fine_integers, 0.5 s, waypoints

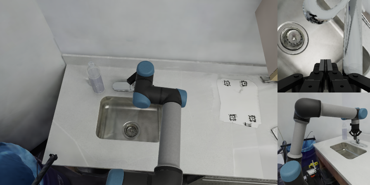R 662 43 130, -1 0 -100, 71 -71 0, 1. Camera 131 75 1252, 45 0 -89, 0 -100 0
66176,4308,13036,-29030,-11991,151,118

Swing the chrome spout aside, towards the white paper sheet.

67954,1301,13130,-28551,-13219,64,23
